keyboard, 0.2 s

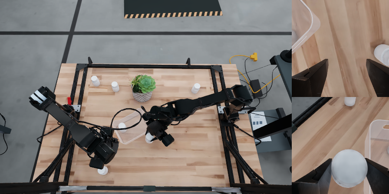R 27 889 195, -53 73 -42, -61 1 79, 37. L -183 913 136, 16 99 -2, -21 1 -98, 46. Camera 1046, 1 91 42, 100 -1 0

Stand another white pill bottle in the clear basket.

R> a10 w7 q2 x11 L> a6 f2 s11 e2 j1 x1
